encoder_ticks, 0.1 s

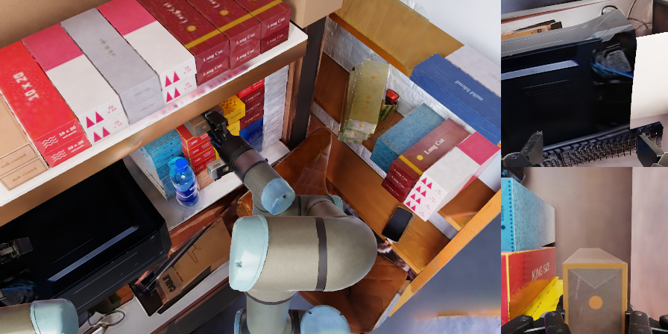R joints 64 -85 137 -231 -52 90, 570 -200 377, 98 21 -2, 2 0 100, 47. L joints 73 -126 111 -103 -82 -14, 375 317 423, 47 2 -88, -1 100 2, 87. Camera -128 0 1235, 50 -24 -84, -43 -90 0
2772,1077,3610,-575,1455,3067,47,2881,617,3312,878,1117,1887,87

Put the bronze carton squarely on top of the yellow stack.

2678,1076,3602,-561,1566,3061,7,2881,617,3312,878,1117,1887,88
